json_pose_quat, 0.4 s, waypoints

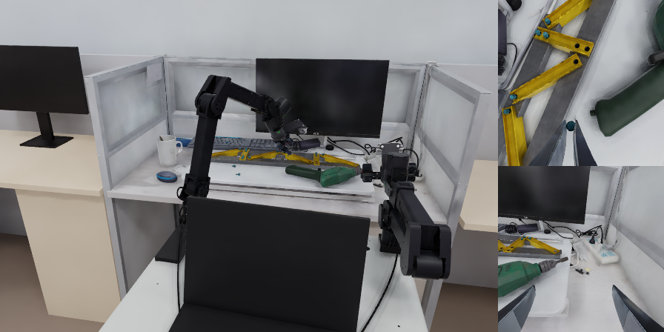R 243 -293 111, 99 2 -11, 3 -99 11, 88. L 399 50 81, 40 -36 -84, -85 -49 -19, 9. Camera -964 -97 593, 90 20 -39, 22 -98 1
{"right": {"position": [0.243, -0.293, 0.111], "rotation": [0.031, 0.744, 0.047, 0.666], "gripper": 0.088}, "left": {"position": [0.399, 0.050, 0.081], "rotation": [0.052, 0.818, -0.502, 0.277], "gripper": 0.009}}

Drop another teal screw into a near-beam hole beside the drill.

{"left": {"position": [0.439, -0.024, 0.069], "rotation": [0.178, 0.824, -0.378, 0.383], "gripper": 0.000}}
